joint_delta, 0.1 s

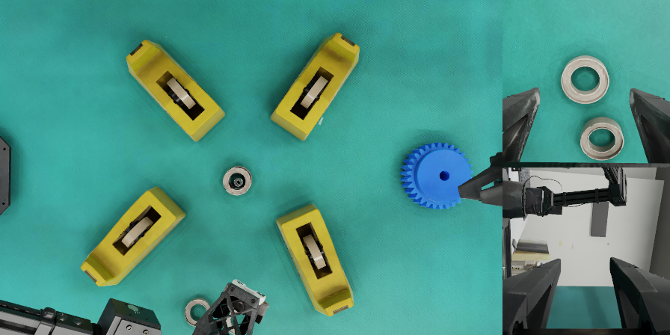R joints -39 -48 86 -60 -67 -52, -14 -226 234, -25 96 12, -7 -14 99, 37. L joints -26 23 5 0 48 0, -213 33 54, -10 -21 -97, -90 43 0, 65. Camera -1 13 722, 2 0 -100, 1 -100 0

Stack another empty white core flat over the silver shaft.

R496514498498500502501 L496525504497462503501
